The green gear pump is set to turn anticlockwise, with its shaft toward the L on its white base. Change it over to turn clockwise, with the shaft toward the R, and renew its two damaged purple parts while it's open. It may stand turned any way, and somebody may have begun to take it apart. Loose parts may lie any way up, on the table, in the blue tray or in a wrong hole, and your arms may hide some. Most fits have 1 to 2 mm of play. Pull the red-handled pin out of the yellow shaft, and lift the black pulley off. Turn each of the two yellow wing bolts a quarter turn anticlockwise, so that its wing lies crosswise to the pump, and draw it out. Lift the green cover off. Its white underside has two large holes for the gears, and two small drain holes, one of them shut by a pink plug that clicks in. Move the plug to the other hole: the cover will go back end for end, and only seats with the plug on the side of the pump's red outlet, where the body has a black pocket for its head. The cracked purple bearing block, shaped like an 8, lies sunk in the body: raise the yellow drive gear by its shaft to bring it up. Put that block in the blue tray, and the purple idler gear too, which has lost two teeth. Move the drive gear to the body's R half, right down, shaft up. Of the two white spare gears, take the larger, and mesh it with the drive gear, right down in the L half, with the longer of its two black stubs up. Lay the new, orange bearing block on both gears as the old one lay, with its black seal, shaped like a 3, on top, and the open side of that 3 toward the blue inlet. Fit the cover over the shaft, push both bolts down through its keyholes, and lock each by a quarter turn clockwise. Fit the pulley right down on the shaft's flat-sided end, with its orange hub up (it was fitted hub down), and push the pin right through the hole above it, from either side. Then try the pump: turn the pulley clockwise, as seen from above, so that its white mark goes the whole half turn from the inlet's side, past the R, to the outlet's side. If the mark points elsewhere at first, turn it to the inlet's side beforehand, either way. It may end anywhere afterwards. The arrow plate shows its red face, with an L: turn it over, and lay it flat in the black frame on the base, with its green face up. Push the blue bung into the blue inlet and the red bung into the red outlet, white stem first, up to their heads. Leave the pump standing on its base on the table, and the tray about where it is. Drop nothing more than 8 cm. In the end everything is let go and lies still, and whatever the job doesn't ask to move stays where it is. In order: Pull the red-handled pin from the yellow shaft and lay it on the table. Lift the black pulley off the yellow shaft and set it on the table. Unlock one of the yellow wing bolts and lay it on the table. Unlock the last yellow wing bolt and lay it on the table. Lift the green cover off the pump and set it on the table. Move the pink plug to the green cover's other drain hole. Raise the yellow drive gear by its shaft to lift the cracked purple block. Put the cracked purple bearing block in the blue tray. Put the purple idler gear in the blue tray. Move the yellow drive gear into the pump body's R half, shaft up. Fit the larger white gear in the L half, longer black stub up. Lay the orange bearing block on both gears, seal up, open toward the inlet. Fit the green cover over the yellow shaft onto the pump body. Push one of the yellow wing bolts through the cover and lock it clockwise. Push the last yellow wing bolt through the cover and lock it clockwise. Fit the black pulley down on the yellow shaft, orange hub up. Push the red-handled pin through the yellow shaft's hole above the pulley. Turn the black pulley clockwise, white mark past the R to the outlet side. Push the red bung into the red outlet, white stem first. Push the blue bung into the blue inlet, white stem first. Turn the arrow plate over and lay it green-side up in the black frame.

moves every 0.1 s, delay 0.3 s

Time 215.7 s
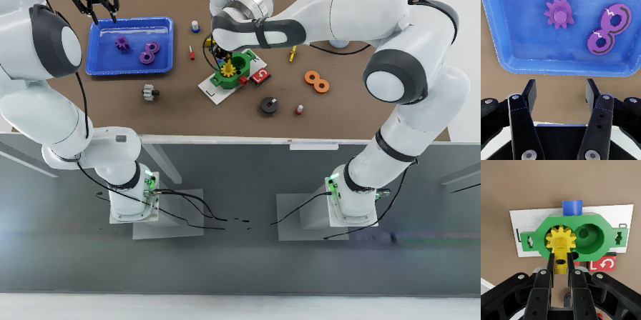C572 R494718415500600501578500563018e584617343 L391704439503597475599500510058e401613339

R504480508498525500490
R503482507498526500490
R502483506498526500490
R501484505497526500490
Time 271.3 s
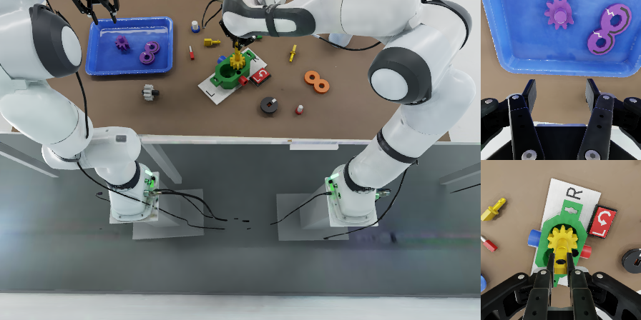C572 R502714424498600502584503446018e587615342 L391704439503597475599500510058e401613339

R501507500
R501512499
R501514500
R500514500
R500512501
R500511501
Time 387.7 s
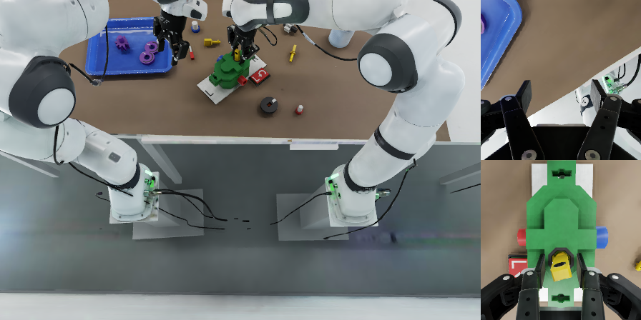C572 R502731424481597482433500574041e585619350 L445704403469591472567500425068e405611323

R500497501
R500498500
R500499500
R500502500
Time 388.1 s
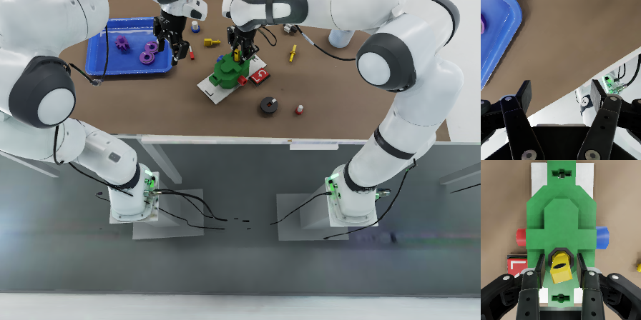C572 R502731424481597482433501574041e585619351 L445704403469591472567500425068e405611323

R501504500
R501505499
R501505499
R501504499
R500503500
R500503500
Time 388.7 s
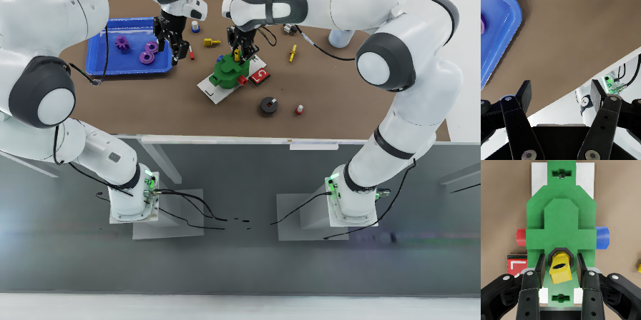C572 R502732424481596481433501574041e584620351 L445704403469591472567500425068e405611323

R500503500
R500503500
R501503500
R501503500
R501503500
R500503500
R500503500
R501503499
R501502499
R501502499
R501502499500501500514
R501502499500501500513
R501502499500501500513
R501502499500501500510
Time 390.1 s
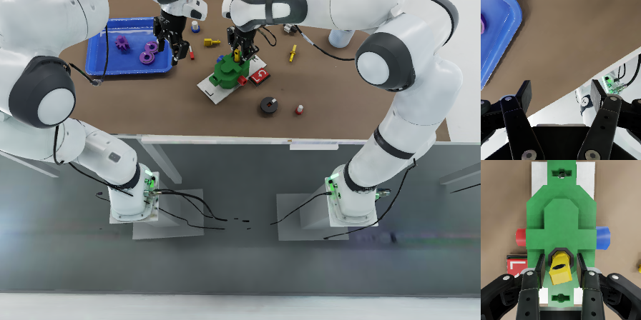C572 R502732424481596481433501574041e584620351 L445704403469591472567500425068e405611323

hold
hold
hold
hold
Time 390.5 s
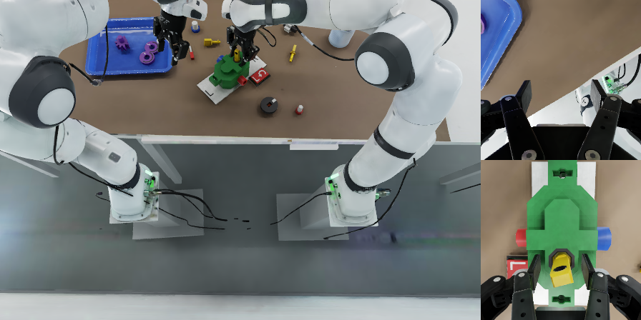C572 R502733423482596481433502574054e584620351 L445704403469591472567500425068e405611323

hold
hold
hold
hold
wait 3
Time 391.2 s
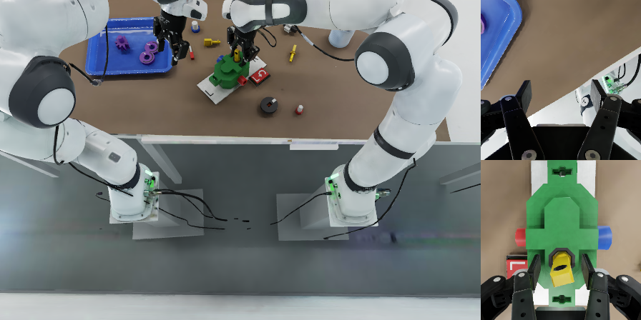C572 R502733424481596481433501574054e584620351 L445704403469591472567500425068e405611323

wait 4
R501495500 L495500501
R502491501 L490500503
R504482503 L476500507
R506475504 L463500511
R506478503 L468500509
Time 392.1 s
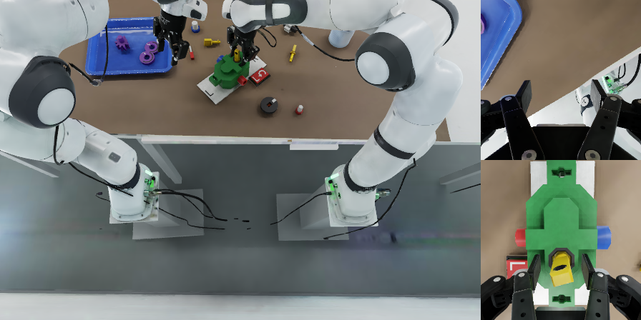C572 R502732424481596482433501575054e585619351 L444704403469591472566500425068e405611323

R513479507497497500500 L464500510
R518481511496496500500 L462501511
R522481516494494501500 L457501513
R518485515495494502500 L466501511
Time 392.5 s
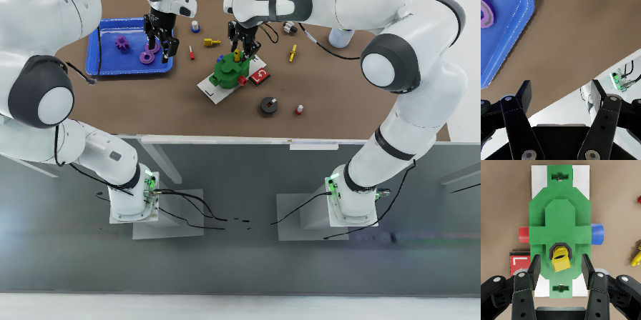C572 R503727424480596483434499575054e586618349 L436704405469591472567500425068e404611322

R522493518493492504500 L465501511
R527500520491489505500 L463500512
R534506524489487506500 L457500513
R526507523490489505500 L465500511
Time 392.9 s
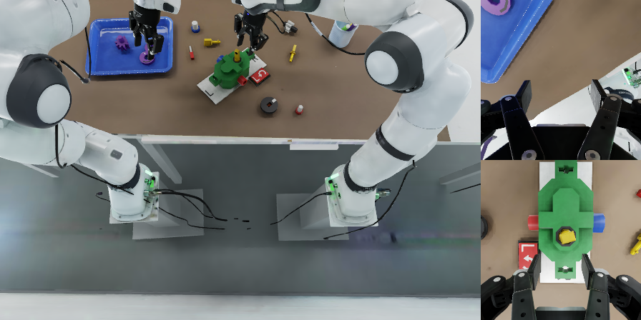C572 R509722428479595479432501573054e589618350 L423704409469591472567500426068e402611321

R526510527490489505500 L464501511
R525512527489488506500 L462501512
R529513529488487507500 L457501514
R522511526490489506500 L466500511
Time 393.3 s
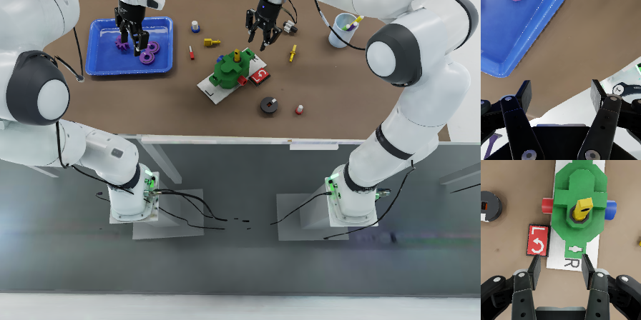C572 R519722431476593470427503568054e591619353 L413704412469591472567500425068e401611320

R525512528490489506482 L469500510
R527512528489488506482 L471500510
R531512530488487507482 L470500512
R523510526490490506500 L477501510
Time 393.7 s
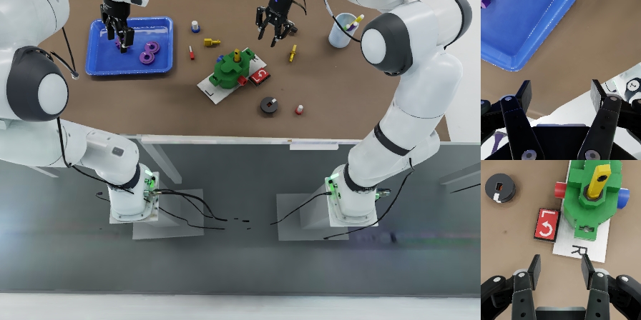C572 R529725438474588459420505560054e592624362 L401704415469591472567499425068e400611320

R526512528490490506500 L482501509
R528513528489488506500 L486501509
R534513530488487507500 L487501509
R527512526491489505500 L490501508
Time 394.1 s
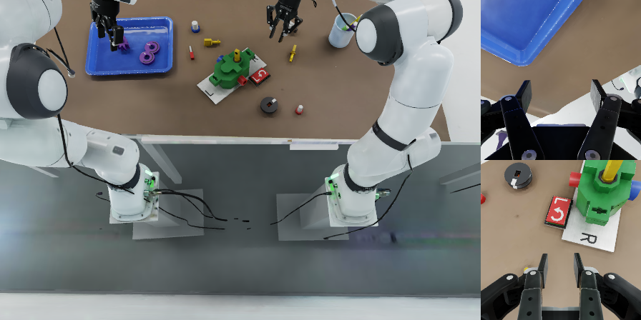C572 R538727443473582449415505553035e594630371 L394704417470591472567500425068e399611320

R530515528491489505500 L492501508
R531516527491488505500 L495501507
R532515526491487504500 L496501507
R531516525492488503500 L496501507
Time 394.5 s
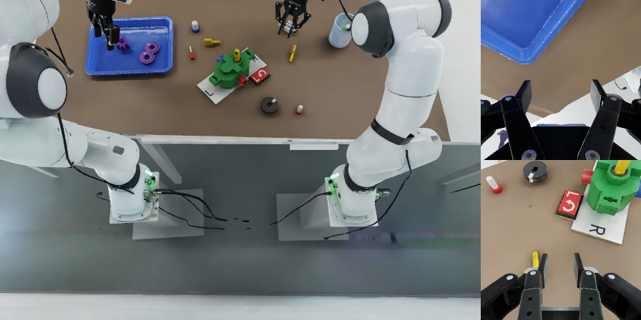C572 R547728449471575440411503546035e596640381 L392704417470591473566500425068e399611320

R528519520493489502500 L496501507
R524520515494490502500 L496501507
R520520510495490501500 L497501507
R517518507496491500500 L498501506
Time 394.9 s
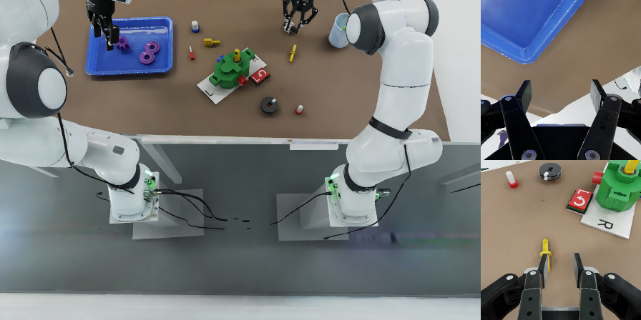C572 R554729454472568432408501539035e598651390 L392704417469591473566500425068e399611320

R516516505497492500500 L499501506
R513514504498493499500 L500501505
R510513500498494499500 L501501505
R508513497499494498500 L501501505
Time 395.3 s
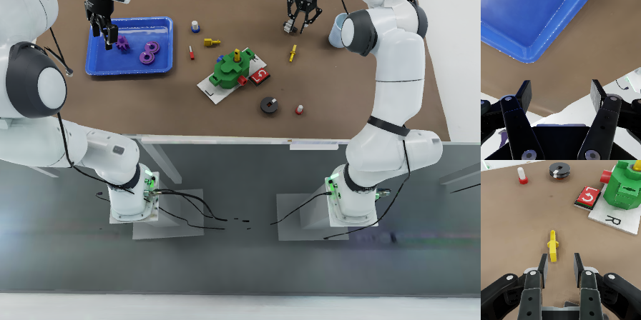C572 R558733456473564428406499535035e599661395 L391704418469591473567501425068e399611320

R506514493499494498500e504506503 L501501505
R506513493499495498500e505505502 L501501505
R505513494499496498500 L501501505
R507513497499498498500 L501501504
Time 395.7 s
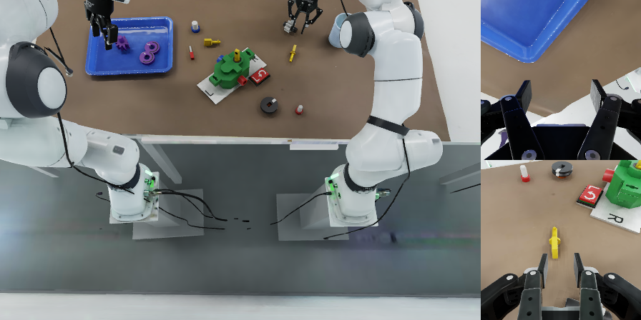C572 R559734456474564427406499533035e600664396 L391704418469591473567501425068e399611321

R507512497499498497500 L501500502
R506512497499498496500
R506512497499498496500 L501499498
R506512497499498496500 L500498497
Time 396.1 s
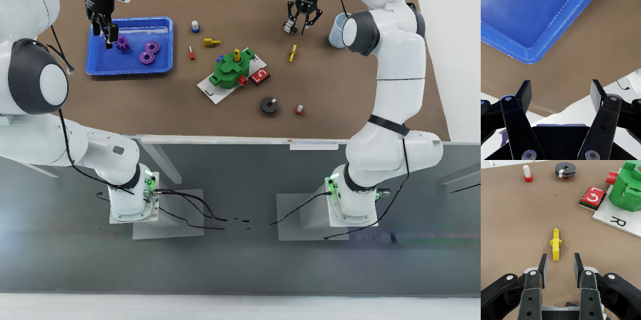C572 R559734455474563427405498532035e601664396 L391704419469591473567500425068e399611322

R506512498499498496500 L500498497
R506512498499498496500 L500498497
R506512498499498496500 L501498497
R506512498499498496500 L501498497
R506512498499498496500 L501498497
R504511498499498497500 L500499497
R502508498 L500499497
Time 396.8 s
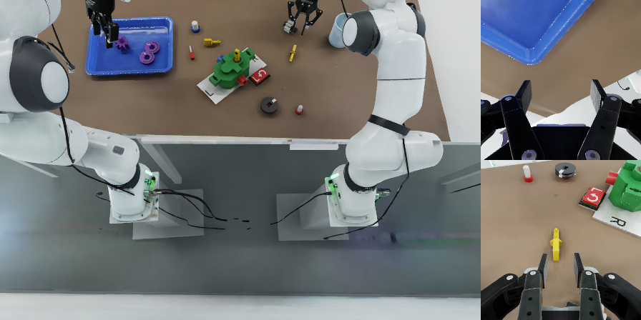C572 R559734455474563427405498532035e601664396 L391704420469591473567500425068e399611323

R501504500 L500498496
L500498496
L500498496
L500498496
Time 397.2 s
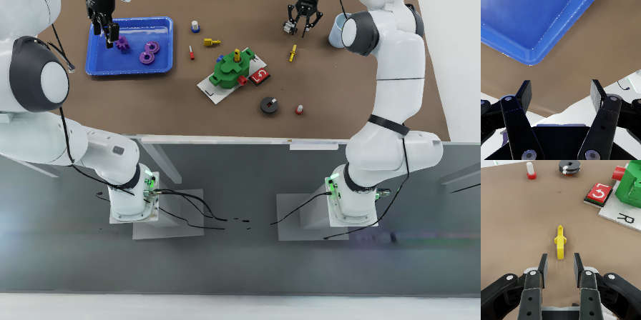C572 R560737454477563426405500530035e601665396 L391704420469591473566500425068e399611323

R499503497 L500498496
R498506493 L500498497
R496510488 L500498497
R496512485 L500498498
R497510482 L500499498
R499506483 L500499498
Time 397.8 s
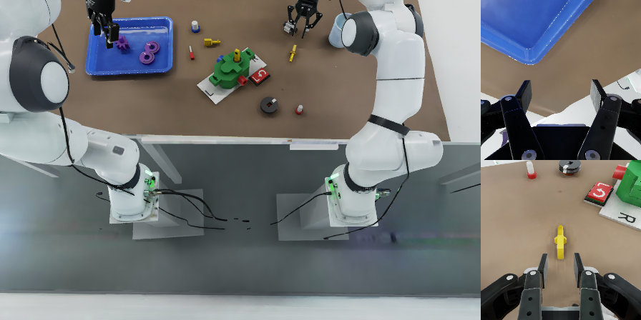C572 R560738454477563426405501530035e601665396 L391704420469591472566500425068e399611323

R500502484e508474490 L500499498
R501501486e509476491 L500499498
R501501486 L500499498
R502500488 L500499498
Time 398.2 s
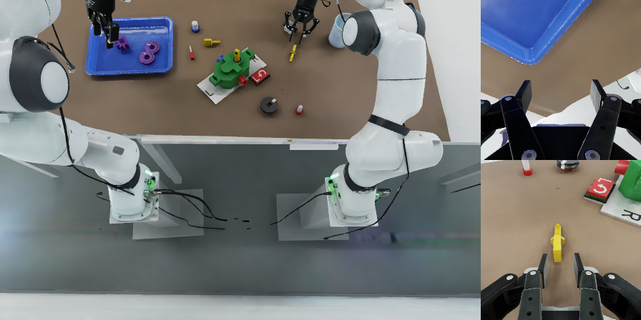C572 R558743451477562425405502531035e601662395 L391704420469591472566500425068e399611323

R503501489 L500499498
R503502489 L500499498
R503501491 L500499498
R504499492 L500499498
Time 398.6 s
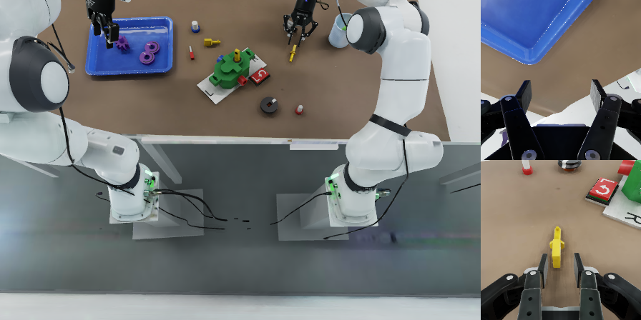C572 R557744449477562425404501530035e602660395 L391704419469591472566500425068e399611323

R504498494 L500499498
R504497495
R504497495
R504497495
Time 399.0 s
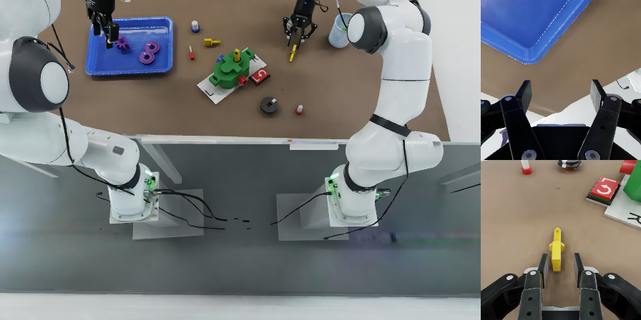C572 R557744448478562425405501530035e602659394 L391704419469591472566500425068e399611323

R504497495
R504498496
R504498496
R504498495
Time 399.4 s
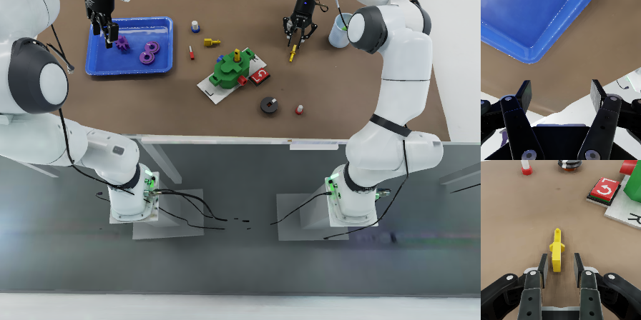C572 R557744448478562425404501530035e602659394 L391704419469591472567500425068e399611322

R504498495
R503499496
R503499496
R503500496
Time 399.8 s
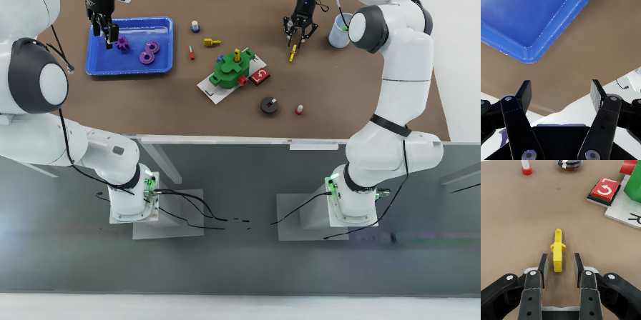C572 R557744447478563426405501530035e602658394 L391704419469591472566500425068e399611322

R503500496
R503500496
R503499497
R502499497
R502499497
R502499497
R502500497
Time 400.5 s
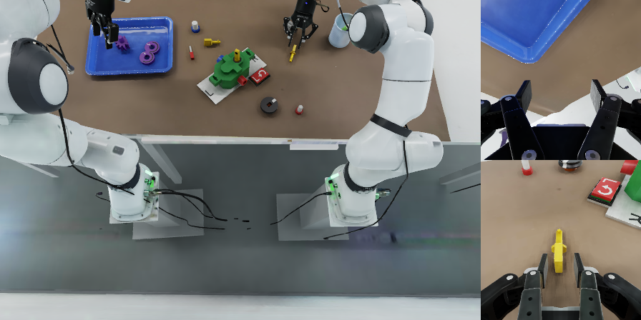C572 R557744447477563426405502530035e602657393 L391704419469591472566500425068e399611322

R502500498
R502500498
R502499498
R502499498
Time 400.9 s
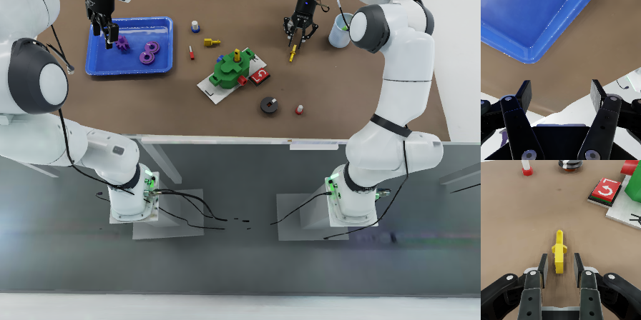C572 R557744447477563426405502530035e603657393 L391704419469591472566500425068e399611322

R502499498
R502500498
R501500498
R501500498
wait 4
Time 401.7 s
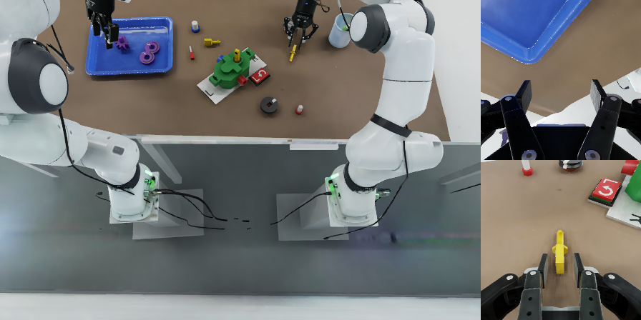C572 R558744447477563426405502530035e603657393 L391704419469591472566500425068e399611322

R501500499501500501464
R501499499501500501464
R501499499500500501464
R500499499500500501481
R500500500500500501489
R499500500500499501489
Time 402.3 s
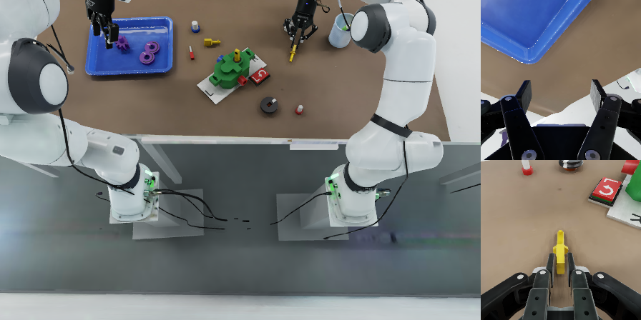C572 R558744446477563426405502531010e603656393 L391704419469591472566500425068e399611322

R499500500500499501489
hold
hold
hold
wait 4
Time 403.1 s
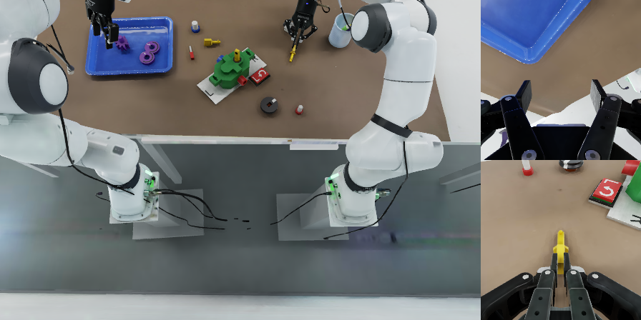C572 R558744446477563426405501530010e603655393 L391704419469591472567500425068e399611322

hold
R500495501
R500490500
R495479498499502496490
R491469495499503492490
R482465490498506484490
R475465486498509479490
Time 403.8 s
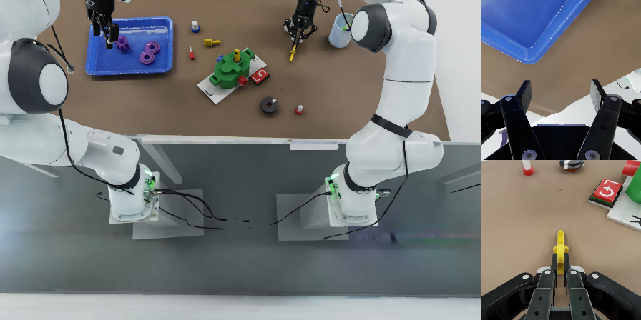C572 R558743446477564426405501530010e602654392 L391704419469591472567500425068e399611322

R470469482498510475490
R470474480498511474490
R473477479498512473490
R477479480499513473490
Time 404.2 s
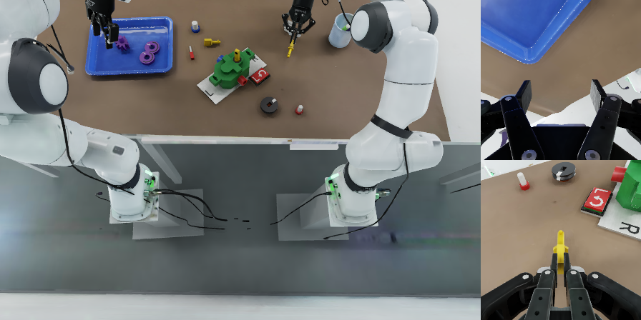C572 R551733445482566427408515536010e599650389 L391704419469591472567500425068e399611322

R479479481500513473490
R479479482501513473490
R479479482502513473490
R478480482503514473490
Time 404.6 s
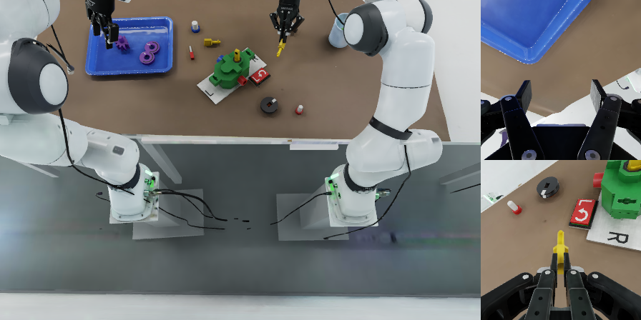C572 R541727440490569428419537546010e593646386 L391704419469591472567500425068e399611322

R477481482504514473490
R477481482504514473490
R478482483505514474490
R477482484505515474490
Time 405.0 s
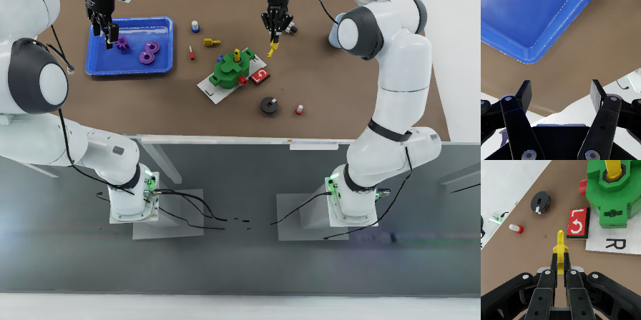C572 R534722435497572430435552556010e588643382 L391704419469591472567500425068e399611322

R477482485506515475490
R476482487507516475490
R475483488508516476490
R474483488508516476490
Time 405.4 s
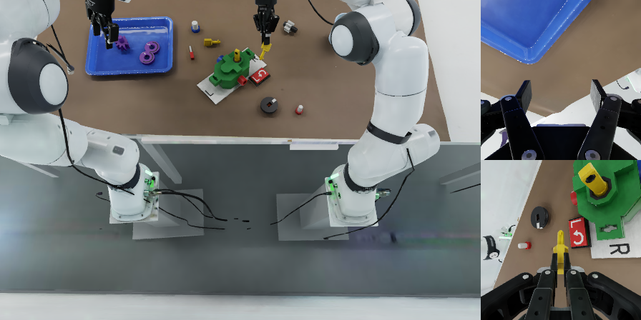C572 R525718429506575434461563567010e581641378 L391704419469591472567500425068e399611322

R474484488509516477490
R473485488510516477490
R473486488510517478490
R473487488511517478490
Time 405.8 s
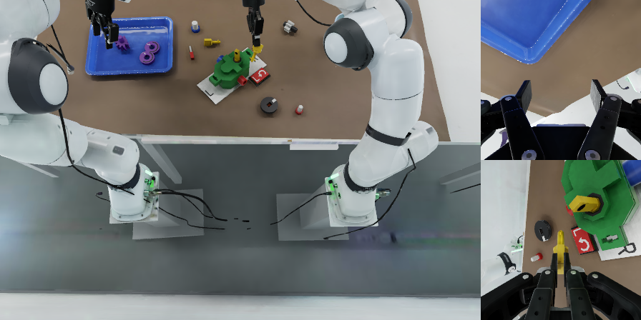C572 R516714425513577438486564576010e576640374 L391704419469591472567500425068e399611322

R473488488511517479490
R472489488511517479490
R471491489512518480490
R470493490512518480490
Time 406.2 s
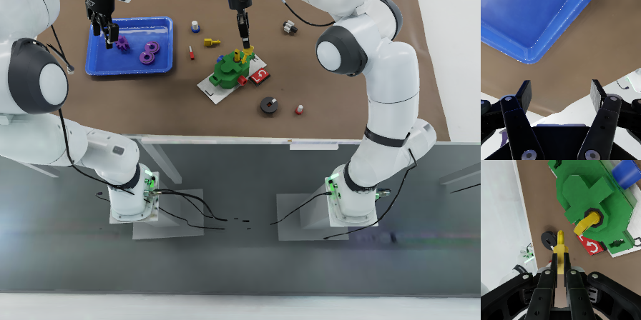C572 R508710420519580443512556582010e571640371 L391704419469591472567500425068e399611322

R469495490513518481490
R468496490513519481490
R468497490514519482490
R468498490514519482490
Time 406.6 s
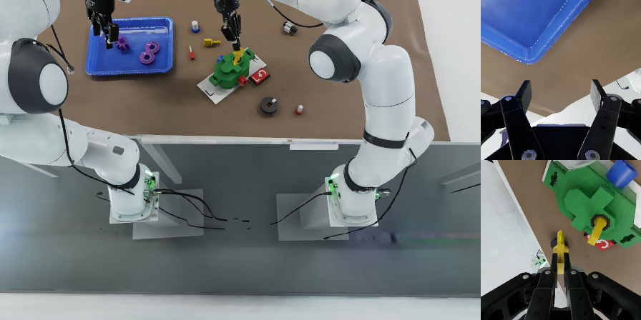C572 R500707415524582449535542584010e565642368 L391704419469591472567500425068e399611322

R468499489515519483490
R467499489515519484490
R468502489515519485490
R471504491514517487490
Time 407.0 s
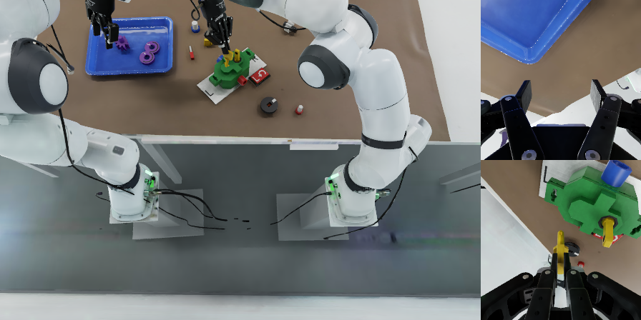C572 R491706411529584454557524579010e559646366 L391704419469591472567500425068e399611322

R478506494511512490490
R485510497508508493490
R491513499505505495490
R494513500504504496490
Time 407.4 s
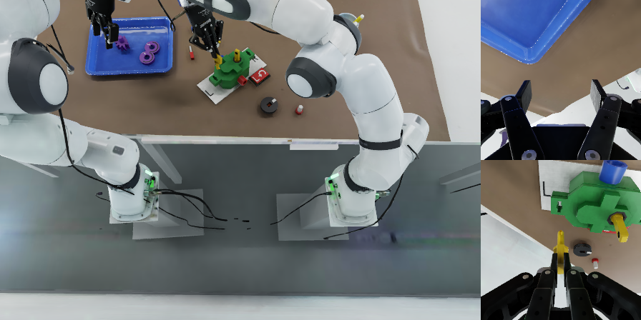C572 R483706407532586460571507570010e553652364 L391704419469591472567500425068e399611322

R494513500504504497490
R494512500504503497490
R494513499504502498490
R495513498503502498490
